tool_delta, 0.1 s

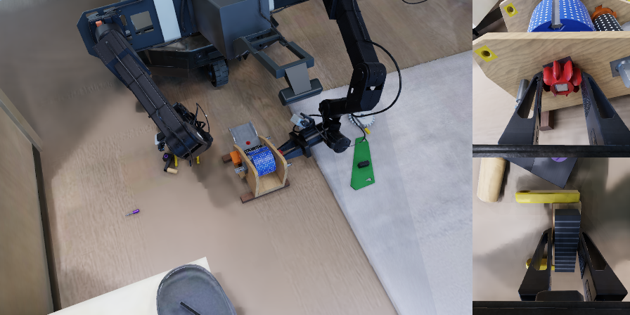R -175 1111 686, -16 99 -2, -13 0 99, 23. L 146 1031 635, -88 15 -45, -34 45 82, 33. Camera 1129, 0 86 52, 100 0 0

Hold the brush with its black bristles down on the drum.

R500500500500500500487 L500500500500500500489
